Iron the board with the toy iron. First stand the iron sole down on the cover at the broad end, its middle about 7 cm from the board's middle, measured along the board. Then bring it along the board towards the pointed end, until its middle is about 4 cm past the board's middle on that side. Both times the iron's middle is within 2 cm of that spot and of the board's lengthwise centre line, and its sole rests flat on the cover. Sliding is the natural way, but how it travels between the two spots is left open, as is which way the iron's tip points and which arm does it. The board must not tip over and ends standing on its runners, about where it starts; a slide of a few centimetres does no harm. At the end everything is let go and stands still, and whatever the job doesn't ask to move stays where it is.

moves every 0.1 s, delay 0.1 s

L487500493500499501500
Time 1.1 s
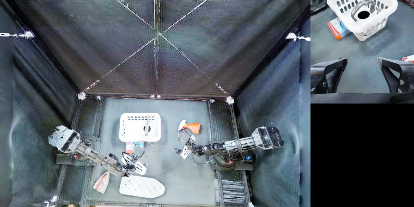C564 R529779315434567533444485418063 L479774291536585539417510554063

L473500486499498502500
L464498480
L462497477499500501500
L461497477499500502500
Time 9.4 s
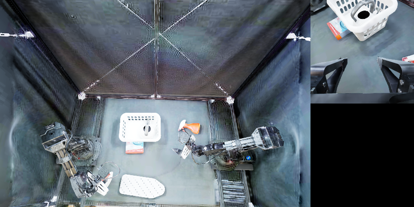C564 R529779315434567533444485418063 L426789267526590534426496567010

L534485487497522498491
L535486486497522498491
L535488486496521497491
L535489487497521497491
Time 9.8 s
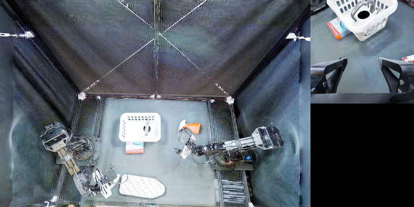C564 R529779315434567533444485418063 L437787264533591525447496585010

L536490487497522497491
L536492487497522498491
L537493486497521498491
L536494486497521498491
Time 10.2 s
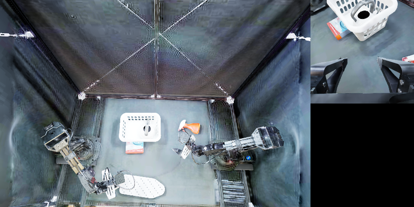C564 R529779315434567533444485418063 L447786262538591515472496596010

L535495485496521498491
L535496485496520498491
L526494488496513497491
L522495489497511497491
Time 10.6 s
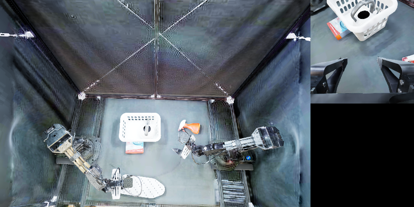C564 R529779315434567533444485418063 L457788260540592504497497600010

L521496488497512497491
L521496487497512498491
L520495490496509498491
L516495491496506497491
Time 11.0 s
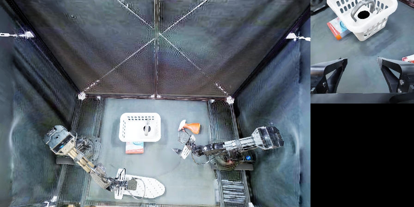C564 R529779315434567533444485418063 L462790258539592499510497599010

L514496491496503497491
L512496490497503497491
L512497491497503497491
L513496491497503497491
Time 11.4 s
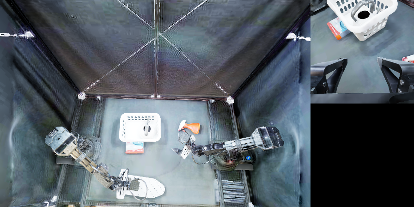C564 R529779315434567533444485418063 L463792258539592498513497599010

L512495491497502497491
L510492492497501497491
L508491493497501497491
L508490492497501497491
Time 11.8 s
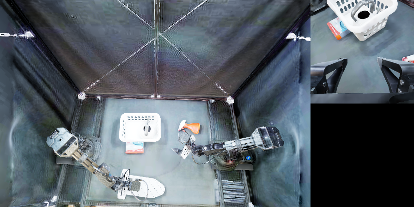C564 R529779315434567533444485418063 L464793257539592497514497599010

L508490493497501497491
L507490492497501497491
L505492495498500498491
L504494496
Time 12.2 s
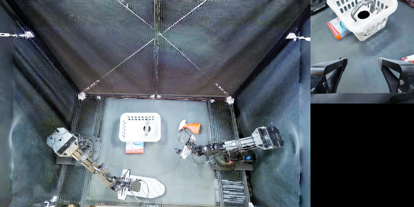C564 R529779315434567533444485418063 L466791256541591495514499599010

L502496498
L501498499
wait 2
L500502500
L500505501
L500507501
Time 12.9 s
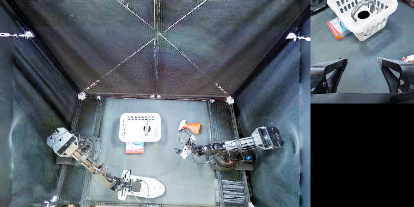C564 R529779315434567533444485418063 L467791255542591494514500599010

L500510503
L499513504
L497516505
L496514506
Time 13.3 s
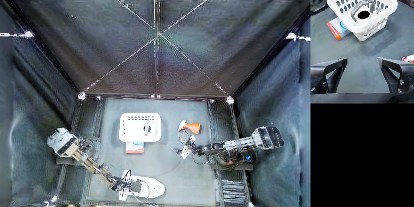C564 R529779315434567533444485418063 L468792255543590493515501599010

L496512505
L496509505
L496509505
L496509505
L496509505
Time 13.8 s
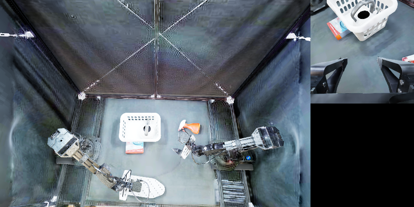C564 R529779315434567533444485418063 L467793255542590493515500599010

L497506504
L497506503
L497505503
L497504503
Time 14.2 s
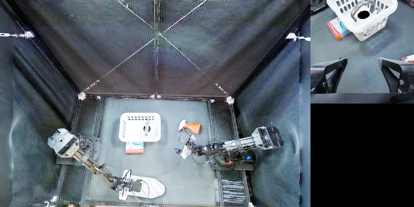C564 R529779315434567533444485418063 L467793255543590493515500599010

L498504503
L502498502
L506490501
L520486500
L534482496
L538480493
